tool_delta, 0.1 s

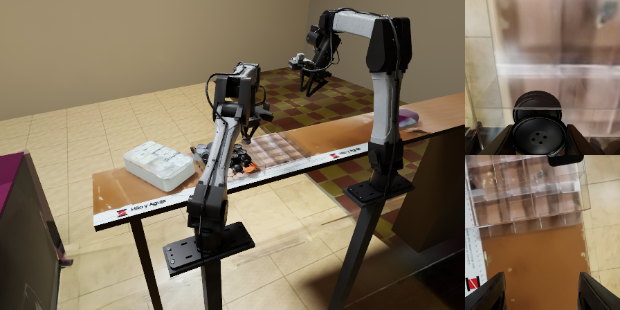R 262 372 991, -37 92 -11, -25 1 97, 49. L 53 538 961, 0 100 2, 41 2 -91, 35. Camera 578, 0 55 84, 100 0 0

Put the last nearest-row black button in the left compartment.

R500500500500500500499 L500500500500500500492
